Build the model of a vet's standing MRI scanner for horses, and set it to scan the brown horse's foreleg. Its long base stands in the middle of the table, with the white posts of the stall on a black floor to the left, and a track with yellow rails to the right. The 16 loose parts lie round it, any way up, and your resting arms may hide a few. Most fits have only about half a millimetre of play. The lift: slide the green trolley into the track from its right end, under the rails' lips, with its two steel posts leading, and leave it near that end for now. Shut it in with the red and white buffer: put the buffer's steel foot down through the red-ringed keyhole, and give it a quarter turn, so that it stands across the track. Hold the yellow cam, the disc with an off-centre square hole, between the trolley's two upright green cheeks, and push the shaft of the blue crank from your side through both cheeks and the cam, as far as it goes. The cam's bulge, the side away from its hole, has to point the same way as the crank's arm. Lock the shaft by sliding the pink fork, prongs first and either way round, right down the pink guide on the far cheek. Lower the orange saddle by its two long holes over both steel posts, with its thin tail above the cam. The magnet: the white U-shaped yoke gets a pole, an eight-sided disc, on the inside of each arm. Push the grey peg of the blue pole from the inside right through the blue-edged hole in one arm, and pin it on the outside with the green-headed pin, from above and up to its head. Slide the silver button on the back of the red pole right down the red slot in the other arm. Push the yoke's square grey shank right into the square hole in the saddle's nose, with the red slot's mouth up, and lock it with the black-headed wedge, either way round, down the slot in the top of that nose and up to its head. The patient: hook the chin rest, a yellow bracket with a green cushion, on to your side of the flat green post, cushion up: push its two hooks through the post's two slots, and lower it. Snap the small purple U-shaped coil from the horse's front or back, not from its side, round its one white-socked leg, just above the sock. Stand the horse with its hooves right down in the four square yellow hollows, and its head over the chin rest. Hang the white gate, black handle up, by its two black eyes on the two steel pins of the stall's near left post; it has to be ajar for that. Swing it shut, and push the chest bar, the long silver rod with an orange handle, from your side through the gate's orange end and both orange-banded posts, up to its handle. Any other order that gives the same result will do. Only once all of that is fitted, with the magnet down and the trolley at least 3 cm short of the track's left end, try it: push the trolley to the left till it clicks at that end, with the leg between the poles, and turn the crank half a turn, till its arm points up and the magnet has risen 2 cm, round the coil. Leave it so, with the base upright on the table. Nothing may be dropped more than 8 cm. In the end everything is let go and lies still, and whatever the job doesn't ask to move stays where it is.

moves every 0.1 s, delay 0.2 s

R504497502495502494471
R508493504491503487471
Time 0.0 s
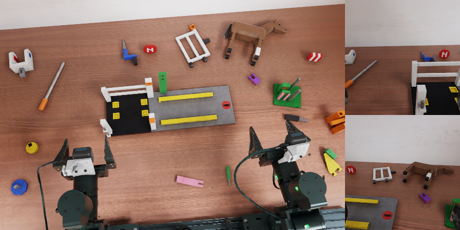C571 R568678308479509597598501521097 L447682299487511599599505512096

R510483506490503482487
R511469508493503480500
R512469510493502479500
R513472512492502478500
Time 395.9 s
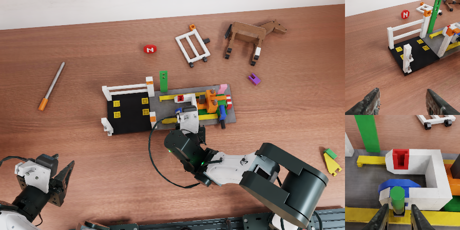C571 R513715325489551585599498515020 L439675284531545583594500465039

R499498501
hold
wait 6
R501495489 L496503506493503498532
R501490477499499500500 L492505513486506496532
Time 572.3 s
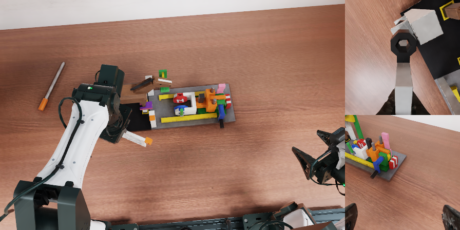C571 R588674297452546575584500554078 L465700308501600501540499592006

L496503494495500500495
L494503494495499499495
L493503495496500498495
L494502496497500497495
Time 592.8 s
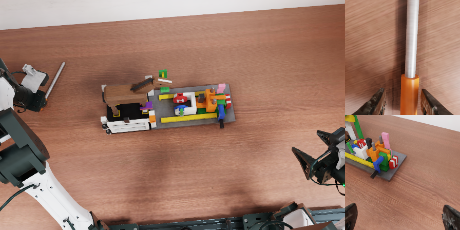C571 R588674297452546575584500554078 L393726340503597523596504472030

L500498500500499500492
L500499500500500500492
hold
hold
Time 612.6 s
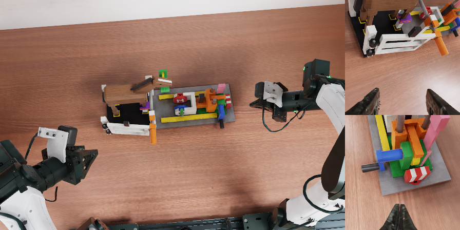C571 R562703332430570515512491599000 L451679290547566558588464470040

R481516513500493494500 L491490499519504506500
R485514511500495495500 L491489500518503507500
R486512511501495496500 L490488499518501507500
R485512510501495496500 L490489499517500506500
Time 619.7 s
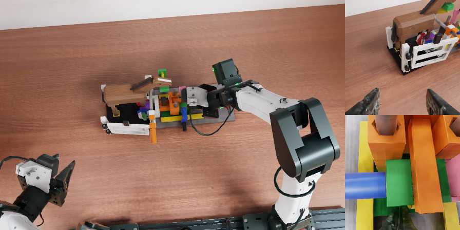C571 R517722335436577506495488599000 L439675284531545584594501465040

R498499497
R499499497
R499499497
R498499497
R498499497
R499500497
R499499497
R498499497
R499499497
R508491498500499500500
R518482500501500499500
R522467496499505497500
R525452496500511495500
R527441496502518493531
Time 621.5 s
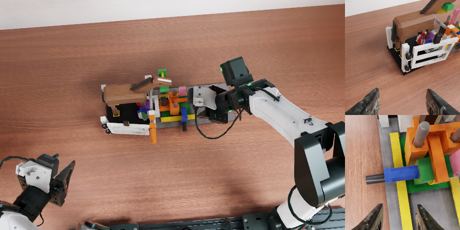C571 R523706326443582506506497600030 L439675284531545584594501465040

R533463483499529490500
R530472484499530490500
R527479487499531490500
R523487491499531491500
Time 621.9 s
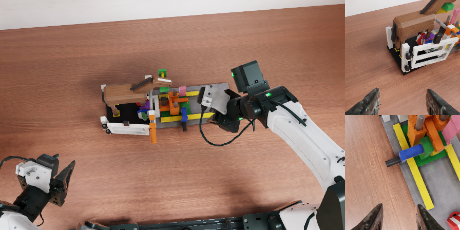C571 R530694318453587514530501596030 L439675284531545584594501465040

R521492495500532491500
R517498499501532492500
R514502503502533493500
R508506509504534494500
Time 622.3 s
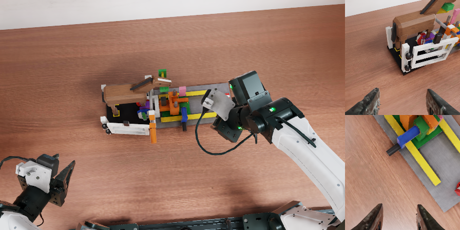C571 R533691313464591520552502585030 L439675284531545584594501465040

R503508513506534495500
R497514515507534496500
R494521516506535497500
R492525515507535498500
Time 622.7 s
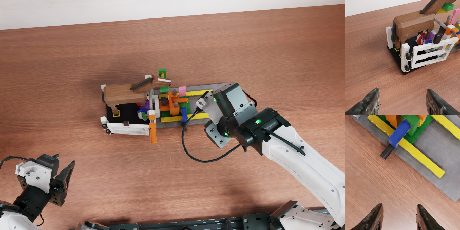C571 R530695312473592529572499569030 L439675284531545584594501465040

R491524514508535500500
R500513513508528499500
R502510512509526500500
R500507513511523501500
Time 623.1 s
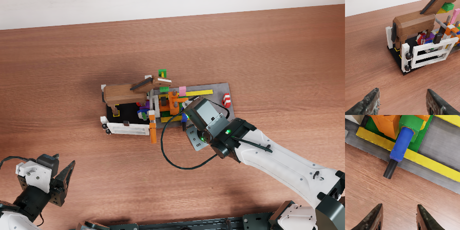C571 R521705312482591537587498549030 L439675284531545584594501465040

R498509511510521501500
R504505510508518500500
R505502511508516500500
R504499511509515501500
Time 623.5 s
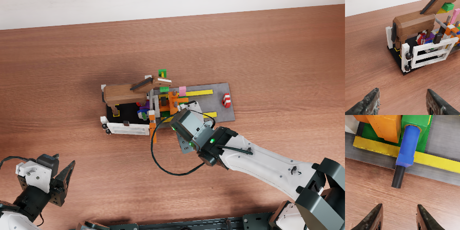C571 R517711312486589544594499534030 L439675284531545584594501465040

R504500510508513500500
R506500510508512500500
R506499511508512500500
R506498510508511500500
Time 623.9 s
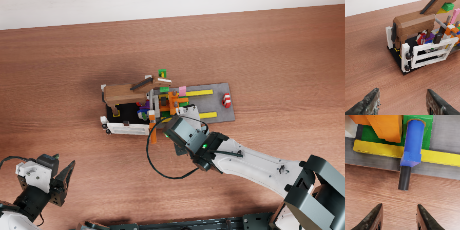C571 R514713311487587548597500525030 L439675284531545584594501465040

R506498510508511500500
R507497511507510499500
R509495511507508498500
R509493512506507498500
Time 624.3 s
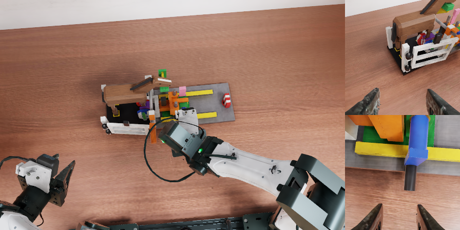C571 R513715311488586550598502519030 L439675284531545584594501465040

R509491513506505498500
R509491513506505498500
R509491513506505498500
R509491513506505498500
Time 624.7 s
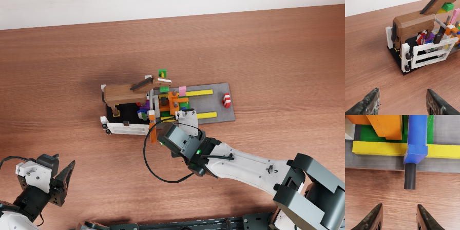C571 R513716310489585551599502517030 L439675284531545584594501465040

R508492511505504498500
R506493509504503499500
R503494507503502500500
R501495505
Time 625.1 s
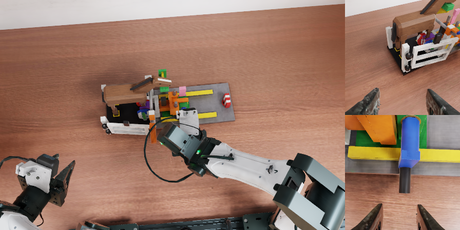C571 R514715312492584554599500515030 L439675284531545584594501465040

R500496504
R499496502
R498496502
R497496501
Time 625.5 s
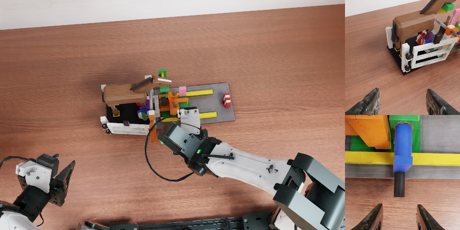C571 R515715313494583555599499513030 L439675284531545584594501465040

R497497501
R498497501
R498497501
R498497500
R498498500
R498498500
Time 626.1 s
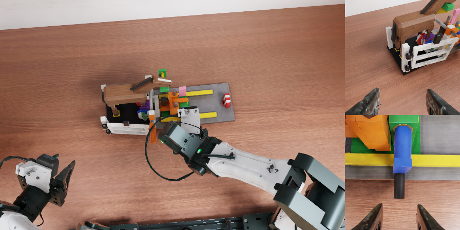C571 R515714313494583556599499513030 L439675284531545584594501465040

hold
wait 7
R500508505
R500513510
R501515510
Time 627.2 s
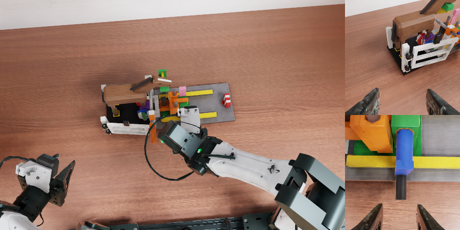C571 R514714314492582556599500513030 L439675284531545584594501465040

R504522507498500496500
R503523506498499496500
R502522506498499496500
R503520505498499496500
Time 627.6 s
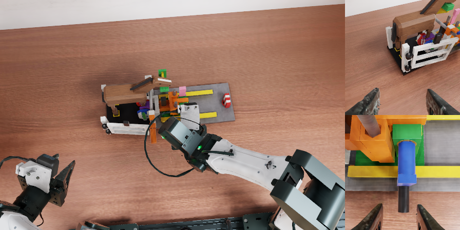C571 R513715317491581558599503512030 L439675284531545584594501465040

R503520504498499496500
R503519504498500497500
R503519504497500497500
R503519504497500497500
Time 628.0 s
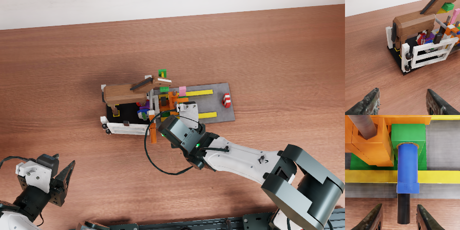C571 R513718319491581558599502512030 L439675284531545584594501465040

R503517503498499497500
R503515501498499497500
R504514499498499497500
R504514499498499496500
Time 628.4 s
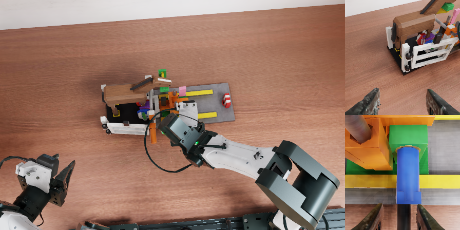C571 R513719320491581557599502512030 L439675284531545584594501465040

R505514499498500496500
R505515498498500496500
R504511499498500497500
R503506500
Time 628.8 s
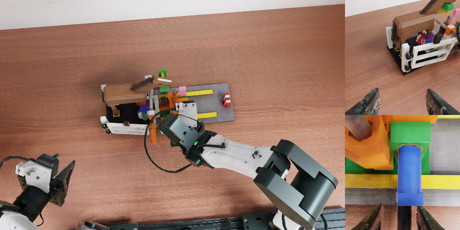C571 R513721320492582557599501513030 L439675284531545584594501465040

R502503500500500499488
R501501499500500500489
R501501499500500500494
R501502499
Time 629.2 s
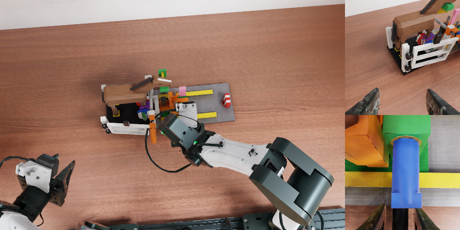C571 R514723320493582556599500513023 L439675284531545584594501465040

R501501499
R501501499
R502501499499500499481
R501501499499500499481
R501501499500500500488
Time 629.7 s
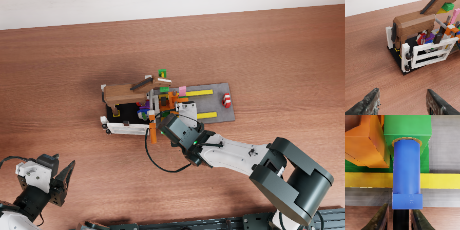C571 R513723320493582556599500513016 L439675284531545584594501465040

R501501499500500500488
R501501499499500499488
R501501499
hold
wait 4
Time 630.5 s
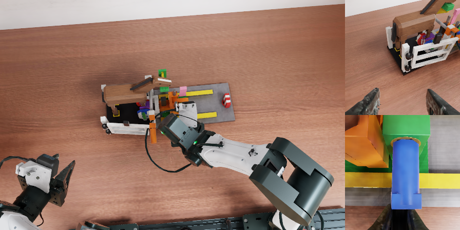C571 R514723320493582556599500513013 L439675284531545584594501465040

hold
R494500498
R489498497
R486496497
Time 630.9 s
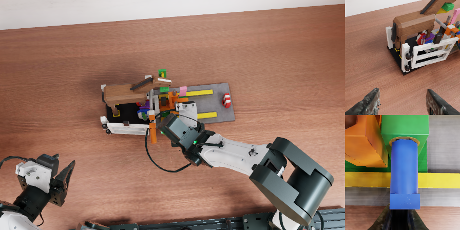C571 R514723320494583556599499513013 L439675284531545584594501465040

R484495497
R484492497
R484490497502500503490
R485487498502500503490
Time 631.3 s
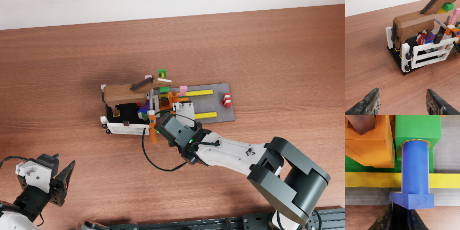C571 R512722320495583555599498513013 L439675284531545584594501465040

R486484498502500503490
R485480498502500503490
R486478498503500504490
R490475501503500504490
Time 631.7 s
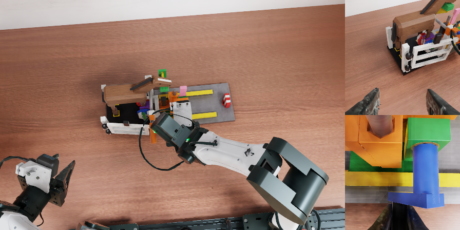C571 R510720320496584554599497513013 L439675284531545584594501465040

R494474502503500504490
R496472502504500504490
R499470502504500504490
R501468502504501504490
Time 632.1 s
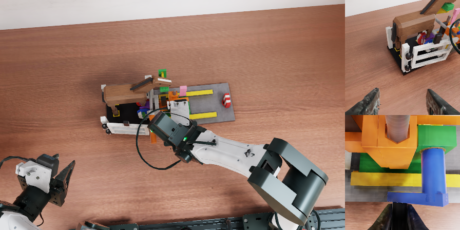C571 R509719319495584553599497513013 L439675284531545584594501465040

R504468502504501503490
R508472502504501502490
R510477502504501501490
R512481502503501501490
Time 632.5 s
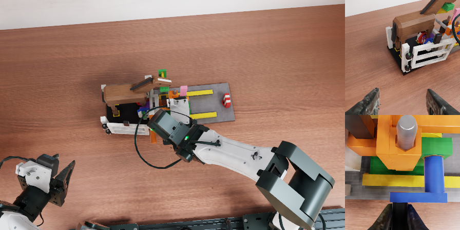C571 R508714319493584554599500514013 L439675284531545584594501465040

R513483502503502501490
R514485502503502501490
R515486502503502500490
R516488502503502500490
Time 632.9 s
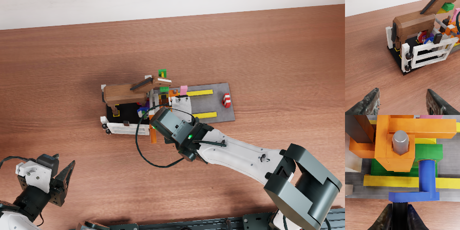C571 R509711320492584554599501514013 L439675284531545584594501465040

R517489502503502499490
R518491502503502499490
R518492502503502499490
R519494501503502498490
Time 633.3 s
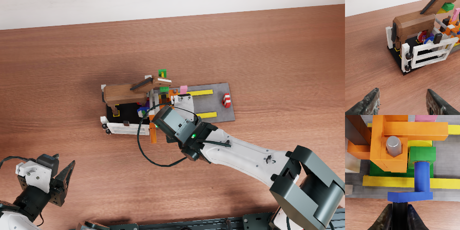C571 R510710320491584554599502515013 L439675284531545584594501465040

R518496501503502498490
R517497501503502498490
R516497501502502498490
R515498501502502498490
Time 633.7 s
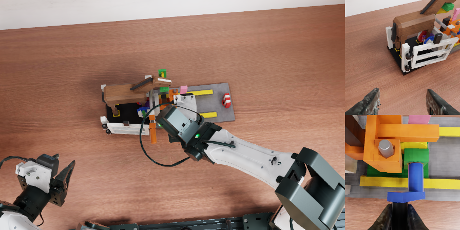C571 R511709320490583554599502515013 L439675284531545584594501465040

R514498501502502498490
R514498501502502497490
R514498501502502498490
R512499501502502498490
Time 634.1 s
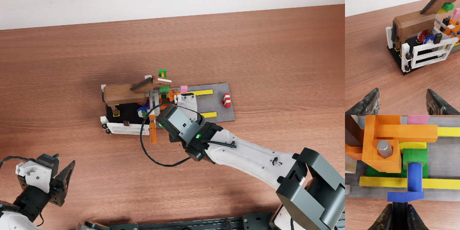C571 R512708320490583554599502515013 L439675284531545584594501465040

R509500500501502498490
R504501500
hold
hold
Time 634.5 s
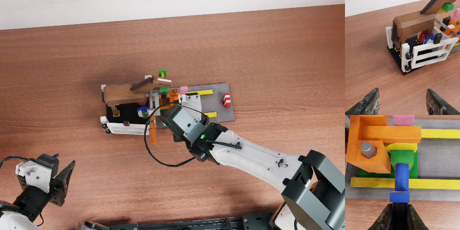C571 R515708320492583556599500514013 L439675284531545584594501465040

hold
R500501500500501500530
R500501500500501500530
R499500500500500500520
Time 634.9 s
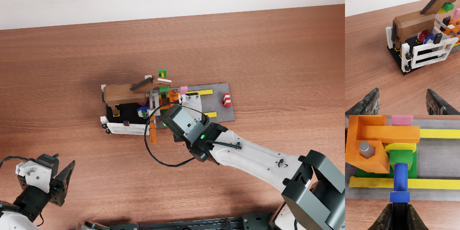C571 R515708320493583556599500513017 L439675284531545584594501465040

R494498500
R494498500
R494498500
R494498500
R494498500
R495498501
R496498501
R495498501
R496498501
R496498501
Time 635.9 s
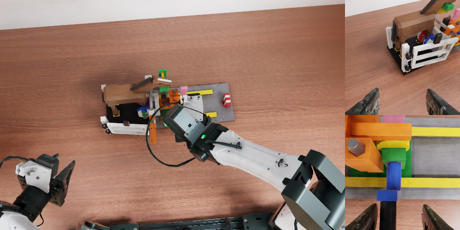C571 R517708320495583556599498512041 L439675284531545584594501465040

R497498501
R498499501
hold
hold
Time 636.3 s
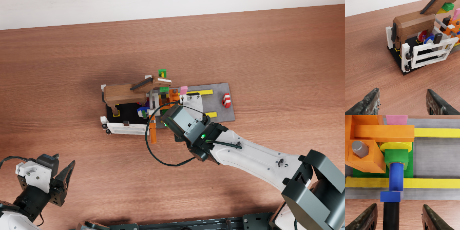C571 R516708321494583556599499513041 L439675284531545584594501465040

hold
R499490493
R499481486
R500472481
R499462482503499503500
R499467490504500504500
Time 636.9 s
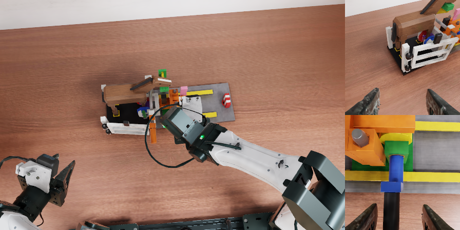C571 R516708317495585553599497513041 L439675284531545584594501465040

R500478496504501503500
R502489499503501501500
R503492498
R503492498
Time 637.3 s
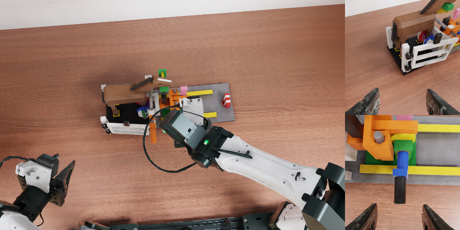C571 R515701314492584554599500514041 L439675284531545584594501465040

R503492499
R503493499
R503496499
R502499499
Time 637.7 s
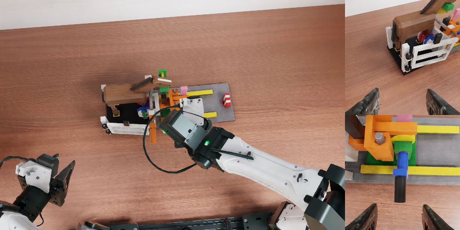C571 R515699314492583555599500514041 L439675284531545584594501465040

R502501499
R502502499
R501502499
R501502499
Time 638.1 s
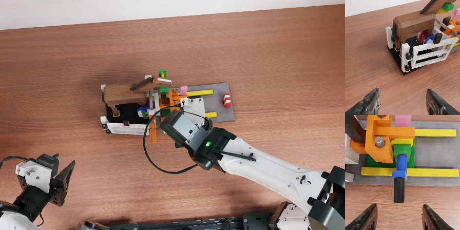C571 R516698314492582556599500513041 L439675284531545584594501465040

R501502499
R501502499
R501502499
R501502499
R501502499
R516504497497499503460
R530506495494498506460
R536505495493496510485
R533507492493494512500
R530512485493491513500
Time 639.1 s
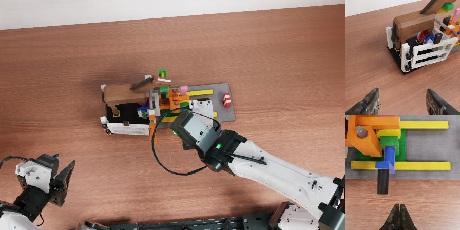C571 R523699313490584554599503512000 L439675284531545584594501465040

R526514483493489513500
R518514485492487515500
R509514488492485518500
R494512500489484519500
